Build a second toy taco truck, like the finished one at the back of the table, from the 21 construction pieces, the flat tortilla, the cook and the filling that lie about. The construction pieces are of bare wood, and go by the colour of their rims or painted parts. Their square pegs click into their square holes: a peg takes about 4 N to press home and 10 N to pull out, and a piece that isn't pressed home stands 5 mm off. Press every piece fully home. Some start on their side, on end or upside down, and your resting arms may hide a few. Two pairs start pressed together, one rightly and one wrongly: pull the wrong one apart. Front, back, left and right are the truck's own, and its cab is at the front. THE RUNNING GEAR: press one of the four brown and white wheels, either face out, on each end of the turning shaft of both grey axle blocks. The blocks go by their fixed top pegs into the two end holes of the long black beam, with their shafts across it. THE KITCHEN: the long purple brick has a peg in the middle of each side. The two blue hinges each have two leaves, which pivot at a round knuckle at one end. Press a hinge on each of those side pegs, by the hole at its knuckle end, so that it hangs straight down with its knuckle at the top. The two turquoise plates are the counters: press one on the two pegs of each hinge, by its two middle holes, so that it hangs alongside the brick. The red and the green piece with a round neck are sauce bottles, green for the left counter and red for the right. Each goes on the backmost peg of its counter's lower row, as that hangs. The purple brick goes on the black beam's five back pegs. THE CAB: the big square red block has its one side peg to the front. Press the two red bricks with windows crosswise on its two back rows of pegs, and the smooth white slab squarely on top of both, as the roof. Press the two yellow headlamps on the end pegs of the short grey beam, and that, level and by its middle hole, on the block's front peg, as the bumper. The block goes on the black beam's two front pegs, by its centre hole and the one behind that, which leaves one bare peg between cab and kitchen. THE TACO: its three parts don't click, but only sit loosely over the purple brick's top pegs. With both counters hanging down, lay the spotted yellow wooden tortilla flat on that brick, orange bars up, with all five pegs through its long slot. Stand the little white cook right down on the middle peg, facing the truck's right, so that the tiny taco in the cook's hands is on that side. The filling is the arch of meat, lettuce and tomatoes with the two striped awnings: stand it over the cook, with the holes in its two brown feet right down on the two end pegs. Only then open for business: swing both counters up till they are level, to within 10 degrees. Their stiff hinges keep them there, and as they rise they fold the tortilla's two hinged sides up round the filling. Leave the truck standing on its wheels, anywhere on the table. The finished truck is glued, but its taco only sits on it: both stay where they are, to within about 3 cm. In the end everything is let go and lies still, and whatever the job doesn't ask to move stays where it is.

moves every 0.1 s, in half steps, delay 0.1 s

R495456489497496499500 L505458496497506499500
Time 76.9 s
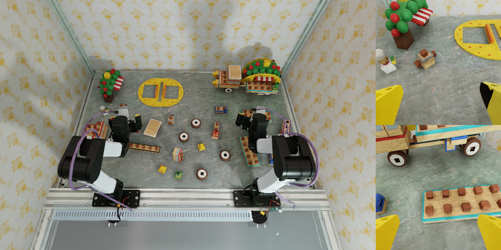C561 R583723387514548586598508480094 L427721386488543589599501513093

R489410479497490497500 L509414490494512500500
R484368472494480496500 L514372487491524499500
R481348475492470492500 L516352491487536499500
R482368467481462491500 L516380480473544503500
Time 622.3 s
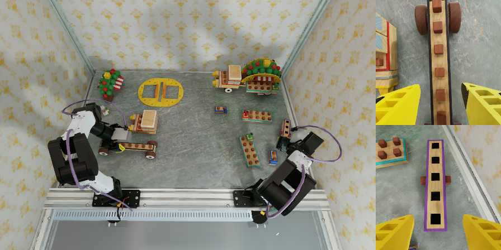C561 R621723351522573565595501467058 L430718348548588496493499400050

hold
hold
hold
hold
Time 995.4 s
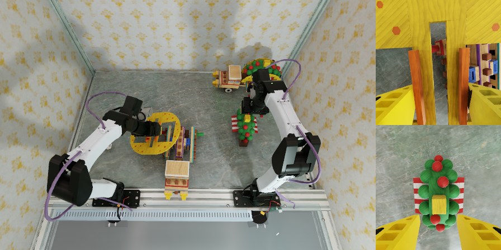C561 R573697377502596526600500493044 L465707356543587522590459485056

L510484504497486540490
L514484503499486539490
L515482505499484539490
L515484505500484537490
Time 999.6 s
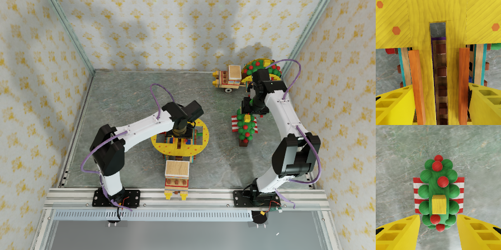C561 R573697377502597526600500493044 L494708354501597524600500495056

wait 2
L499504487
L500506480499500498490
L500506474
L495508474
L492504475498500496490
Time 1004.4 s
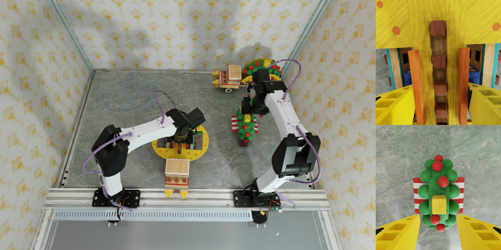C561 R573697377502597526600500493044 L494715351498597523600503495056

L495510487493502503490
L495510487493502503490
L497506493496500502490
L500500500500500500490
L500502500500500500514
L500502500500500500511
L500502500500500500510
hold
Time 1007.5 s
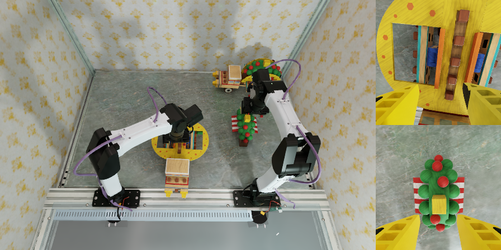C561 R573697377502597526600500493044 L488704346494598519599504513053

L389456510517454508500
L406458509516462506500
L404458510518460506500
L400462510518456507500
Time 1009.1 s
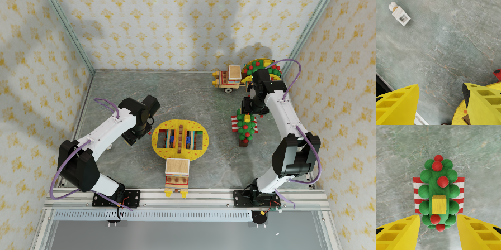C561 R573697377502597526600500493044 L446703350474596512564508577053

L418482506517466510500
L417486509520464511500
L415490514522462510500
L425488512522468510500
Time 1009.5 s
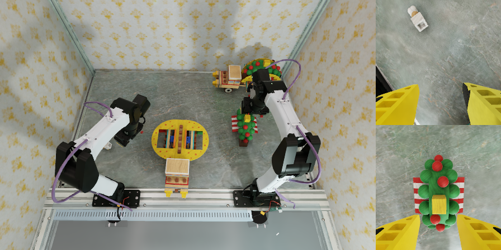C561 R573697377502597526600500493044 L435706349470595506549510587053

L421492514523466512500
L420498516523462512500
L428494515523468512500
L438494513521472513500
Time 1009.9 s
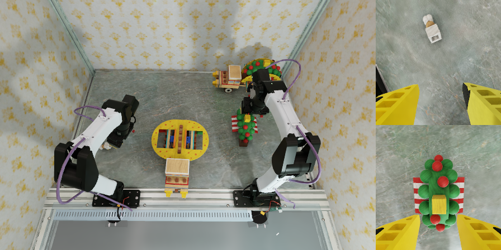C561 R573697377502597526600500493044 L425710350468595502532509594053

L450498515519476514500
L446502512518474512500
L440506512517472515500
L446514512515472515500
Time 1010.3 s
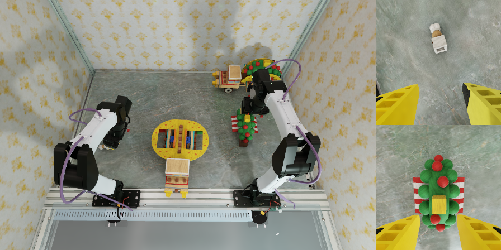C561 R573697377502597526600500493044 L420713350467594501520506598053

L453518513513472516500
L464508513513478514500
L464506513514480513500
L465504510514480513500
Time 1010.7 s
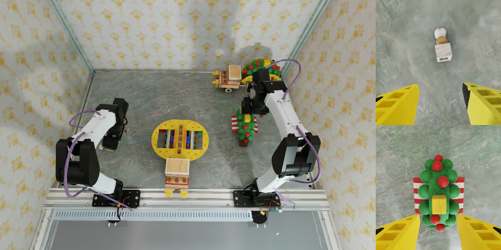C561 R573697377502597526600500493044 L416718350465594498509505599053

L465506509513480514500
L467500510511484515500
L469496509511490515500
L469494509510492513500
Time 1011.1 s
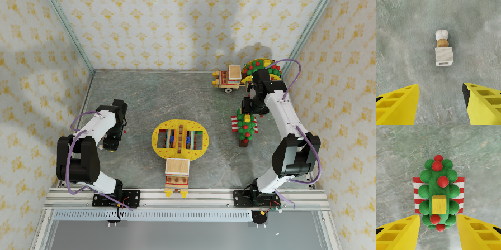C561 R573697377502597526600500493044 L415721351465594497502503600053

L468494507508494514500
L468496507508496514500
L467498505508496514500
L469496504505498513500
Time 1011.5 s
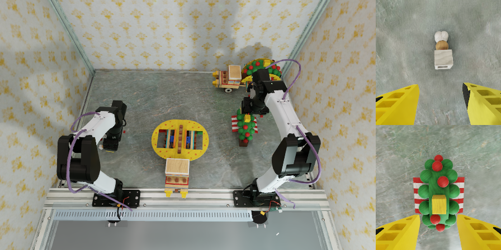C561 R573697377502597526600500493044 L413723351465594498500503600053

L471490508505498513500
L473486509505500513500
L474484506505500513500
L476482506505500513500
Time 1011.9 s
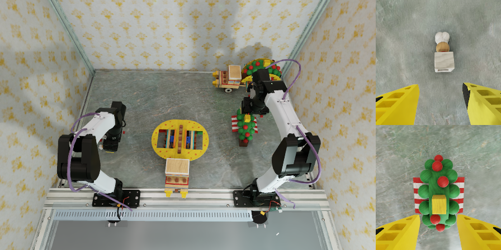C561 R573697377502597526600500493044 L413725351465594497499502600053

L476482504505500513500
L476482504505500513500
L478482505505500513500
L484484504506502508500
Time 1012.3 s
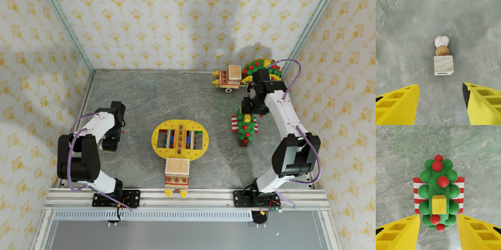C561 R573697377502597526600500493044 L411724351462593498498502600053

L491486504504502505500
L497490503
L500494500
L503498501
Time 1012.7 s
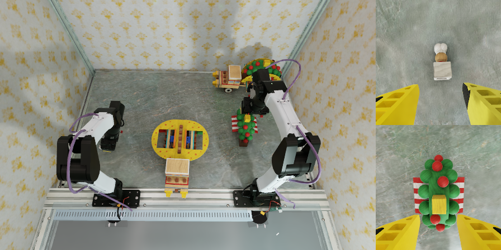C561 R573697377502597526600500493044 L410723352459591499499500600053

L502498499
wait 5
L496520502500498500500
L490534502
L486544502500496500500
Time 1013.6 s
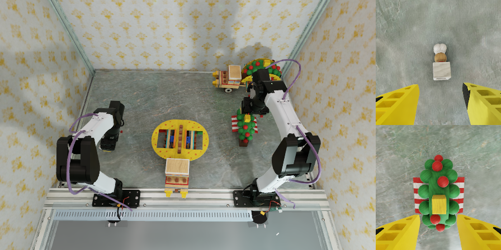C561 R573697377502597526600500493044 L409723352459591500499499600053

L487542505
L489540509
L491538508
L489534505
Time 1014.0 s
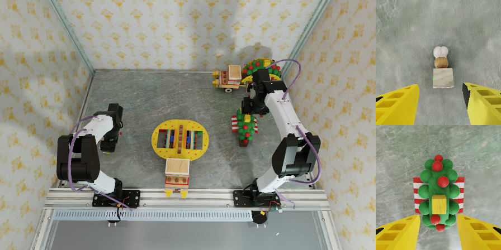C561 R573697377502597526600500493044 L407728352459591500497498600053

L490532502
L490530502
L492532501
L492532501
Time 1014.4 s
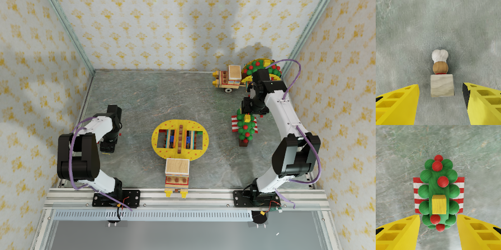C561 R573697377502597526600500493044 L406730352459591501497498600052

L494526500
L496520502
L498516501
L499516498
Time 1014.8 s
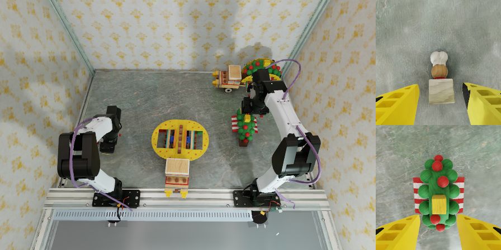C561 R573697377502597526600500493044 L405732352459591501497497600052

L499516498
L499516498
L498514496
L499508498
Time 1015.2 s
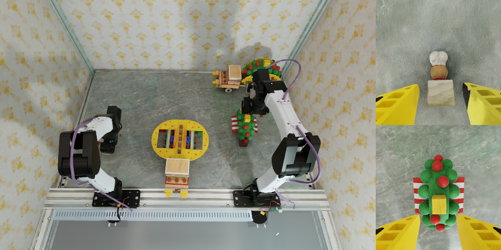C561 R573697377502597526600500493044 L405733352459591500497499600052

hold
hold
L500502500499500498460
L500500500499500498460
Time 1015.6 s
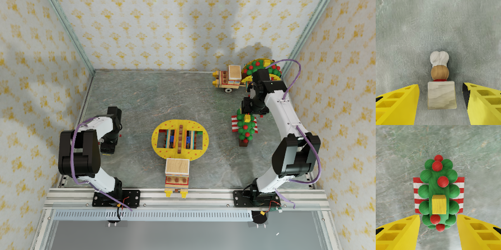C561 R573697377502597526600500493044 L405734352459591500497499600043

L500500500500500500467
L500500500500500500474
L502500499500500500474
L502500499500500500474
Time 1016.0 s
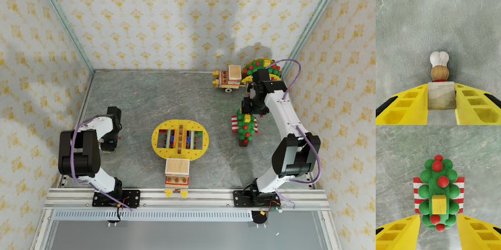C561 R573697377502597526600500493044 L405734352459591499497499600027

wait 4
R477494501504508516509 L500484500
R454486504508516529509 L500470500
R434480504513520540505 L500454500
R421474508516524548500 L500440500
R415466510522524552500 L512430508505514491490
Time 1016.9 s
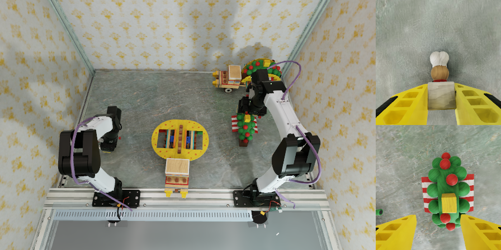C561 R569697377494596526599510486052 L405733352459591498497501600027

R414456517527526554500 L522430510506528484490
R413452520528528556500 L536436513507540480490
R412450524528528556500 L546444517508548477490
R411448527528528556500 L552452521508552477490
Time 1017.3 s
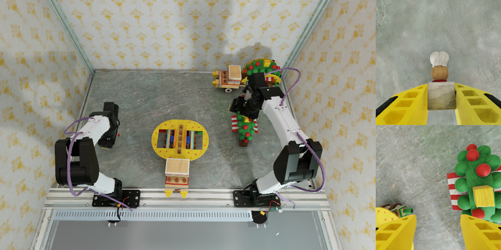C561 R558695376477592533591532475053 L407725354464593506508497600027

R412448528528528556500 L556454524510554476490
R412444528529528557500 L562454528512558477490
R415440530531528558500 L563452532517558478490
R415436530531528558500 L565450535519560479490
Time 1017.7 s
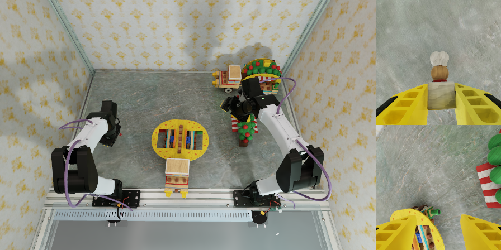C561 R546694376463583543578553465053 L413721355475596515531493595027

R416432531532528560500 L564450538522560480490
R414426534534528560500 L565452542527560482490
R416424533534528560500 L566450544530560483490
R419420534535530561500 L566450548532560484490
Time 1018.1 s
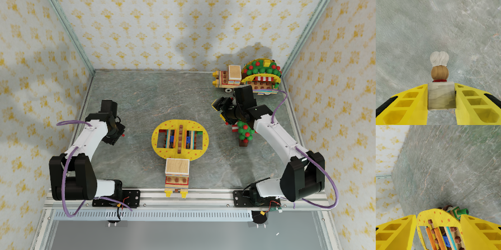C561 R534692377452570553559571460053 L420718357488596524553486584027

R423416535536532561500 L565454546532560484490
R428412535536534561500 L566456544533560486490
R431406536537536562500 L566454544536560487490
R433402537537536562500 L568454543538560488490
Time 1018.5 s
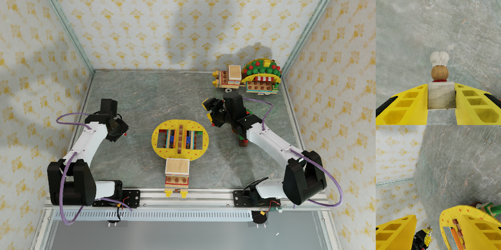C561 R522691377445554563536584459053 L426714361500594534571477566027

R437406535537538562500 L568454543538560488490
R459422532530530550500 L568454543541560489490
R482438529524522536500 L568450543542560491490
R502444525519516525500 L570448542544560492490
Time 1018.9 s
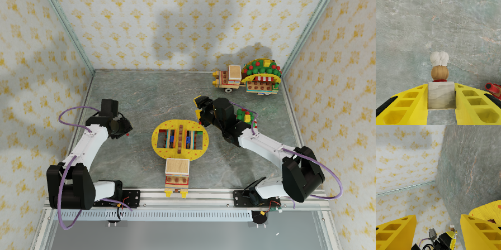C561 R512685379444537574513592464053 L432713364512590542584469544027

R502450521519512518500 L570444542546560491490
R503458516516508513500 L570444542549560492490
R502464514515506511500 L570442542549560492490
R502470510513504510500 L570440542552560493490
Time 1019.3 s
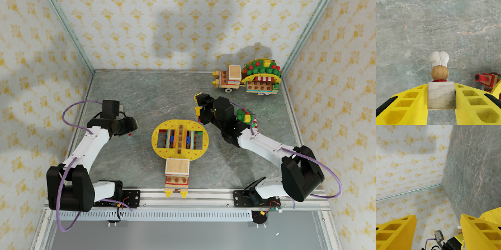C561 R512682381445531578507594467053 L439711367524585548591464518027

R500476506509504507500 L570438542552560493490
R499484503506502504500 L571438539554558494490
R499488503 L571438539554558494490
R498494501 L572440537554558494490
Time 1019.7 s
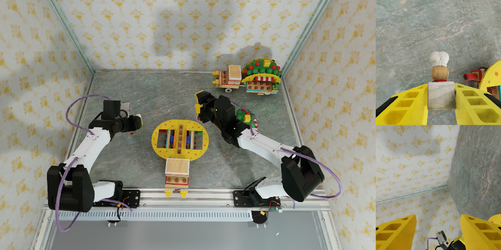C561 R512679382446526580503596471053 L445708370535577553593464491027

R497496499 L570438538555558496490
L571442535555558496490
L570444533555556496490
L572444531557556496490
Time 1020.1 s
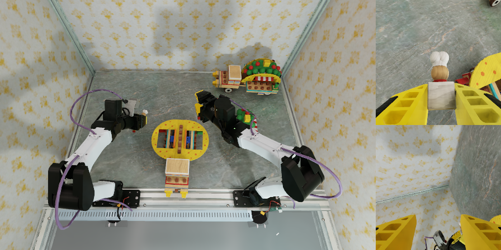C561 R512679382446525580503596472053 L451705374547568556588469465027

L572440531558556497490
L571438529559556497490
L571436529560554498490
L568436528562554498490
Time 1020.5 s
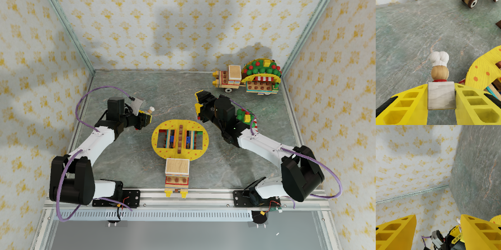C561 R512679382446525580503596472053 L457704377557559556579479442027

L569436525562554498490
L568436523564552497490
L568432521566552496490
L567428519566552496490
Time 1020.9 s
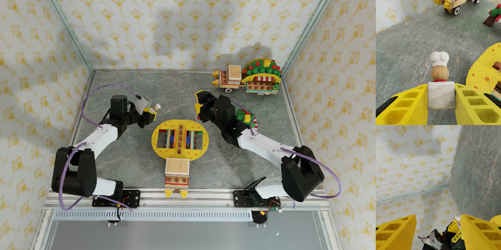C561 R512679382446525580503596472053 L463702381567550555566493425027

L567428519566550498490
L567426519568550497490
L568420521570550496490
L566414522574550495490
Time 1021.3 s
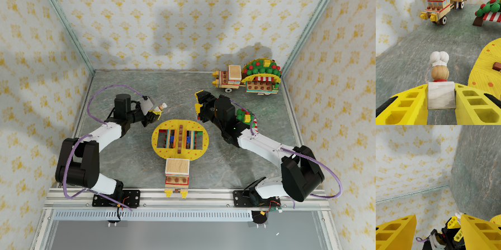C561 R512679382446525580503596472053 L470702384575542550551510415027

L566410522576548494490
L566412518576548494490
L565414516574548495490
L563416515574546495490
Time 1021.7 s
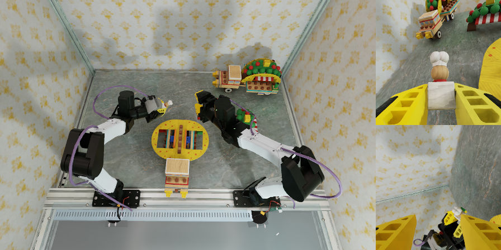C561 R512679382446525580503596472053 L476699388583532545536531412027

L561418511574546495490
L560422507574544495490
L560424507574544495490
L546432500559536495490
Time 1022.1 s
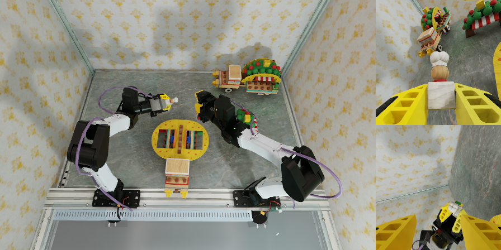C561 R512679382446526580503596471053 L482696391589523538522553418027

L543434499556534494490
L542438495552532493490
L542440497552532493490
L534446494543526493490
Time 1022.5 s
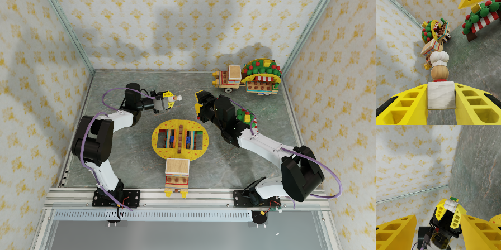C561 R512679382446526580503596471053 L486693394593517533513567427027

L532448493541526494490
L532448493539524494490
L534450494541526494490
L534452494541526494490
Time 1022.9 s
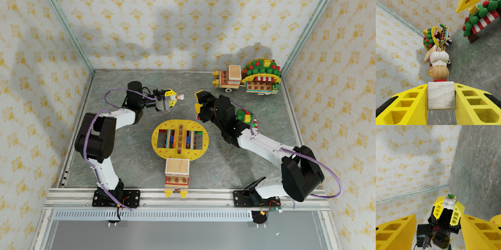C561 R512679382446526580503596471053 L489691395595514529509575434027

L531454491536524493490
L524456490530520494490
L521458487526518494490
L519460488522516495490
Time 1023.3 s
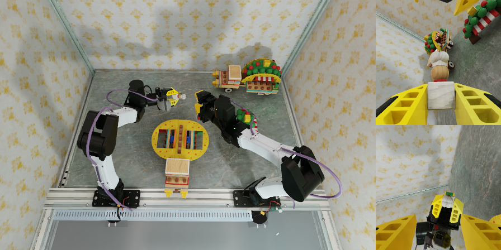C561 R512679382446526580503596471053 L491691396596511525506580441027

L517462489519516494490
L517462489517514495490
L515468489514512496490
L509482492509508496490
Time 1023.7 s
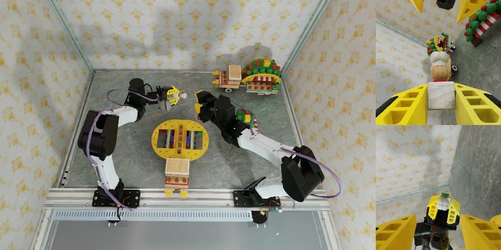C561 R512679382446526580503596471053 L492687395597509522505584445027

L503490497504504498490
hold
hold
L499502503
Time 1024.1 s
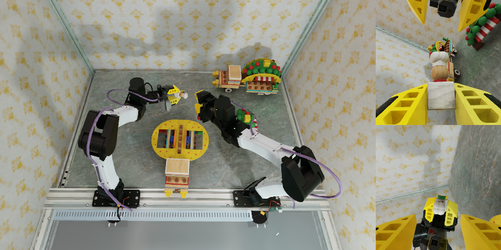C561 R512679382446526580503596471053 L493685394598507519504586448027

L499504503
L499504503
L499504503
L499504503
L499504503
L499504503
L499504503
L507500506511504500490
L515496509520508500490
L519494509526512500490
L518492501523512499490
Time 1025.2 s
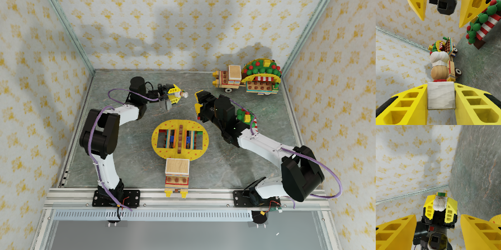C561 R512679382446526580503596471053 L494686396598506518504587451027

L517488495523514499490
L519486494525514498490
L520484496530514498490
L520486496530516498490
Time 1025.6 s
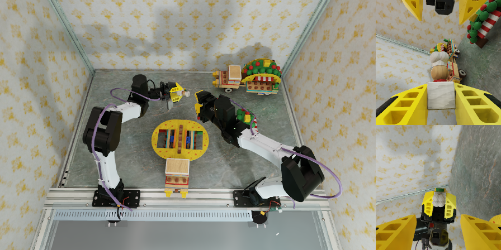C561 R512679382446526580503596471053 L497685397599505515502591459027

L517490495527514497490
L512492493521510498490
L507494491514508498490
L504492490510506498490
